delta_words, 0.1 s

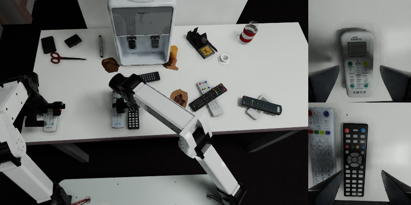R -54 841 353, 2 99 13, 99 -3 10, 69. L -415 859 332, 0 100 -2, 100 0 2, 66. Camera 893, 2 91 41, 100 -3 0

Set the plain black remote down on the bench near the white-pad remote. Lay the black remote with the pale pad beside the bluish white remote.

R right 61 up 22 away 6 ccw 9 tipright 2 open 1 L right 32 up 32 away 15 tipaway 3 cw 23 tipright 1 open 6
